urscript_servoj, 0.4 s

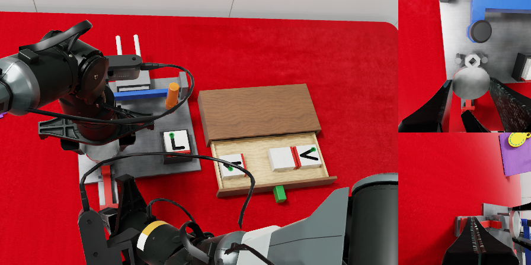R joints 70 111 -38 38 -31 -85, 211 41 34, 54 54 -65, 72 11 69, 0. L joints -38 115 -83 -3 58 -40, 321 48 67, 6 1 -100, 5 -100 0, 55. Camera 4 4 690, 46 -17 -87, -11 -99 13
servoj([1.2196, 1.9406, -0.6678, 0.6694, -0.5341, -1.4755]) # right
rq_move(255) # right
servoj([-0.6653, 2.0133, -1.4423, -0.0532, 1.0145, -0.6939]) # left
rq_move(113) # left

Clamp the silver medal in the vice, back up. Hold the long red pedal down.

servoj([1.2196, 1.9406, -0.6682, 0.6694, -0.5328, -1.4755]) # right
servoj([-0.6695, 2.0266, -1.4359, -0.0473, 0.9785, -0.7082]) # left
rq_move(149) # left
